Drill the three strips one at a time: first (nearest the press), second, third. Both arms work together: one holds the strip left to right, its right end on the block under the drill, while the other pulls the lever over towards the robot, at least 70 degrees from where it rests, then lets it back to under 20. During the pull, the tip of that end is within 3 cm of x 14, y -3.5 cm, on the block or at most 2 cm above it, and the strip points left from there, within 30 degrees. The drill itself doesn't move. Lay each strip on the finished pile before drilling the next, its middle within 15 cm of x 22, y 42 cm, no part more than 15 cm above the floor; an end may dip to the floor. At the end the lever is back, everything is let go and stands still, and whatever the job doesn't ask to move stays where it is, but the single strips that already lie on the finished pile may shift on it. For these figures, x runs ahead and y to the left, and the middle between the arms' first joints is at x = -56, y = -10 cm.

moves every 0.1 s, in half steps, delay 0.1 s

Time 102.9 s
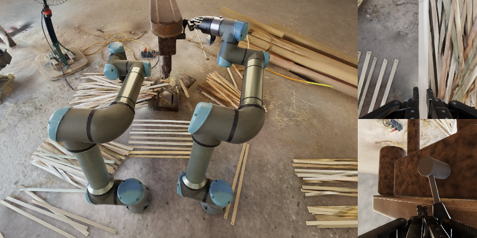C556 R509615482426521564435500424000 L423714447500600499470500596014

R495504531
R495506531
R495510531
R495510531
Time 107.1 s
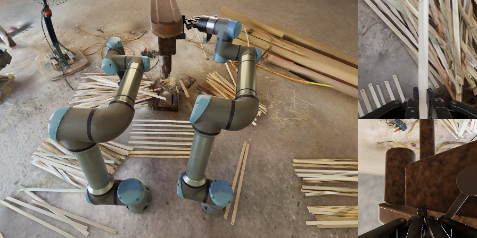C556 R507622498426521564435499424000 L420710453501600500531500595014

L398560612497478492490
L376578616499476492490
L361594611499474490490
L354606598499474490490
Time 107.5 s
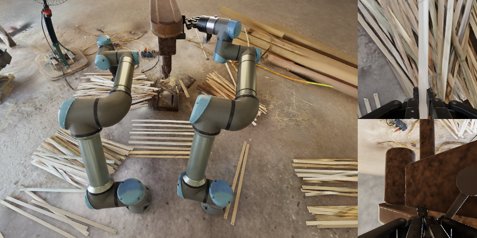C556 R507622498426521564435499424000 L399722473506600499518500598014

L356608577497476490490
L371602556497478492490
L397584535499484494490
L433556518500488496490
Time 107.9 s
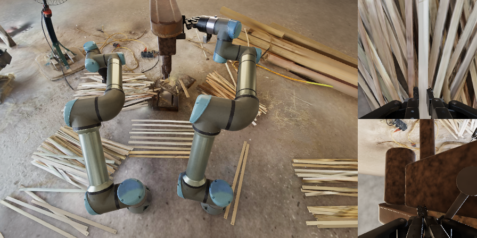C556 R507622498426521564435499424000 L377739484511599499505500600014

L470526507
L492506503
hold
hold
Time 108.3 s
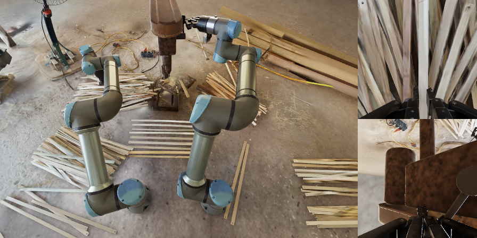C556 R507622498426521564435499424000 L371744486513599499501500600014

hold
L500510500
L500518500
L498522500
L500520500
L500518500
L500512500
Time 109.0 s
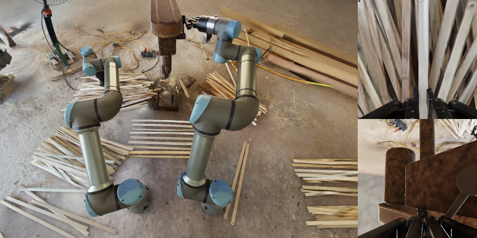C556 R507622498426521564435499424000 L371747486513599500501500600014

L500508500
L500506500
L500504500500500500519
L500502500500500500519
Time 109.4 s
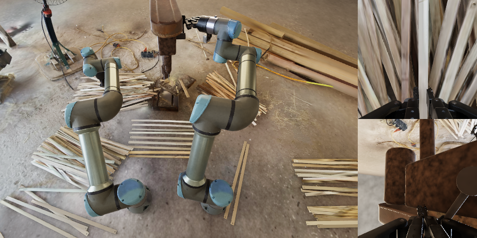C556 R507622498426521564435499424000 L371748486513599500501500600014

L500498498500500500519
L500498498500500500511
L500486498
L500474500
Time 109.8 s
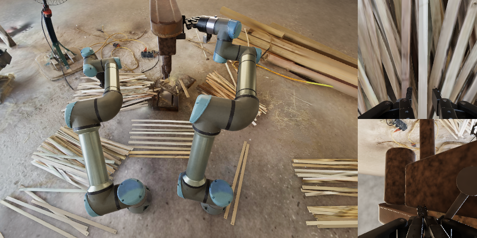C556 R507622498426521564435499424000 L371748486513599499501501600033

L500464500
L500464502
L500476500
L500486502
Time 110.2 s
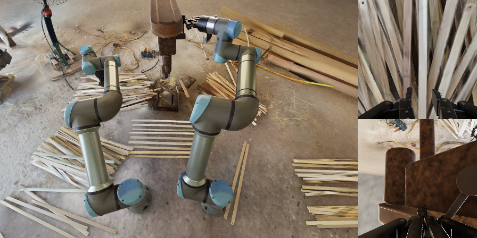C556 R507622498426521564435499424000 L371743486513599499501501600033

L500496500
L500496500
hold
hold
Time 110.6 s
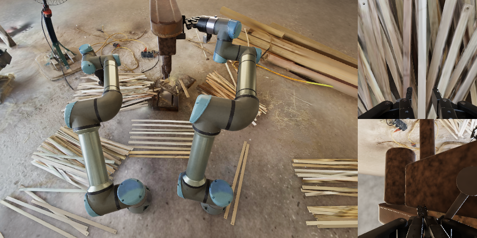C556 R507622498426521564435499424000 L371743486513599499501501600033

L500496502
L506494499
L521488492
L545482482
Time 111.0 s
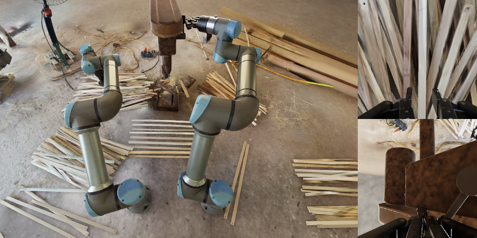C556 R507622498426521564435499424000 L372742485513599499501501600033

L568474470500502502500
L587472458
L599470441500500504500
L606472426500500504500
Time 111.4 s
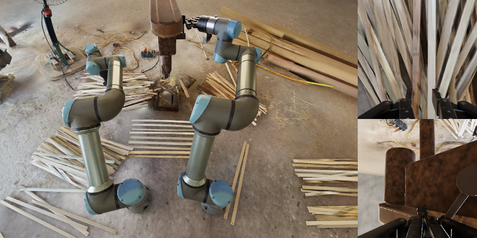C556 R507622498426521564435499424000 L387738478512599499502501600033

L606476410501500506500
L605482400
L599490391500500504500
L588496390500500504500
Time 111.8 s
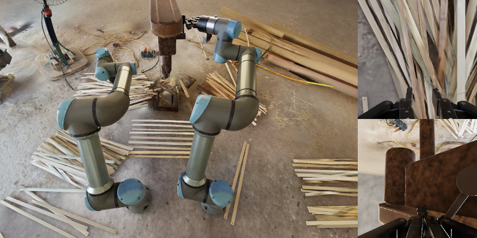C556 R507622498426521564435499424000 L406735461509600499502501600033

L573500395
L560504408
L544504428500500502500
L526504453
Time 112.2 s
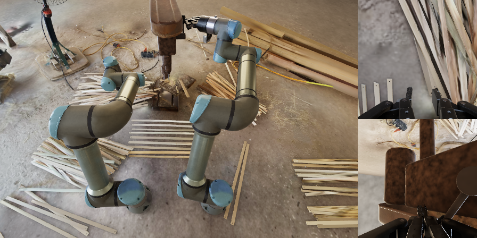C556 R507622498426521564435499424000 L417735443507600499502501600033

L510502479
L501500494
hold
hold
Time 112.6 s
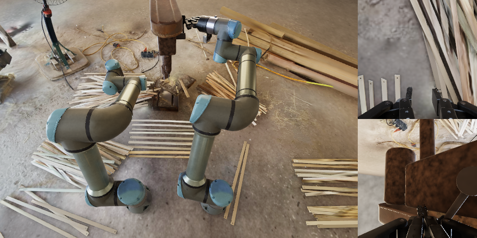C556 R507622498426521564435499424000 L418735441507600499502501600033

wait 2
L520508500
L572526499500500502500
L644550493500500504500
L701570476499500506500
L729580453499500508500
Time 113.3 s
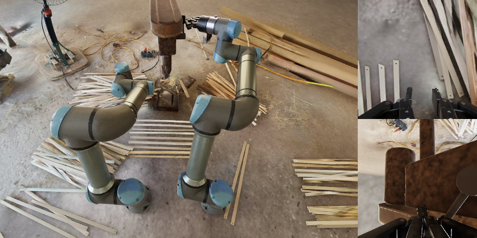C556 R507622498426521564435499424000 L440743439505600499502501600033

L727582433501500508500
L704574421503500506500
L660560423
L601538445
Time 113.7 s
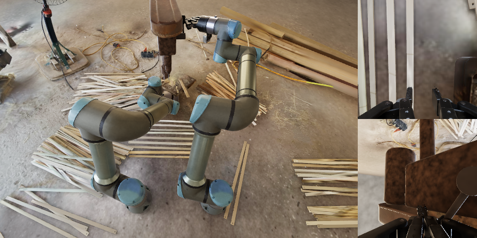C556 R507622498426521564435499424000 L477756426501600500502500600033

L546516474
L512502495
hold
hold
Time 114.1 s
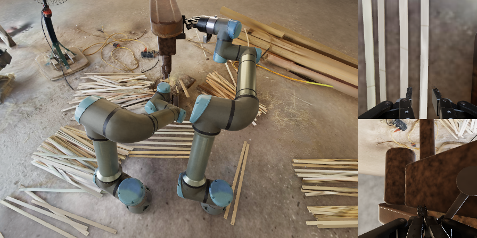C556 R507622498426521564435499424000 L483759423501600500502500600033

hold
L500512500500500502500
L500522502
L500532502
L500534502
L500524500
L500518500
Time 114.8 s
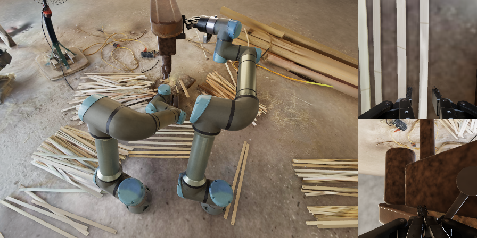C556 R507622498426521564435499424000 L483764424500600500502500600033

L498514498
L498514498
L498512498
L500508498
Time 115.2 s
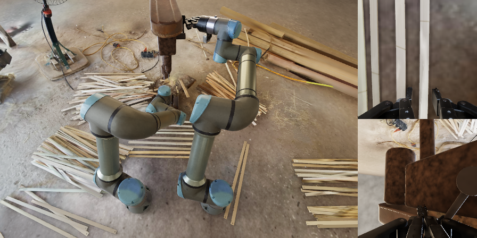C556 R507622498426521564435499424000 L483765423500600500502500600033

L500506498
L498504498500500500467
L498504500500500500467
L498504500500500500468
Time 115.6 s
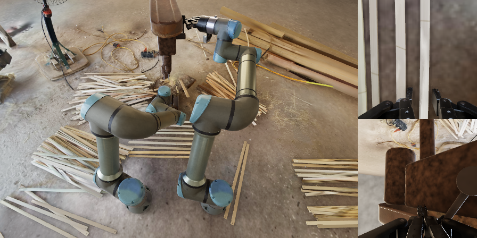C556 R507622498426521564435499424000 L483766423500600500502500600025

L498502500500500500483
L498502500500500500487
L500502500500500500487
L500498500500500500487
L500494500
L500482500
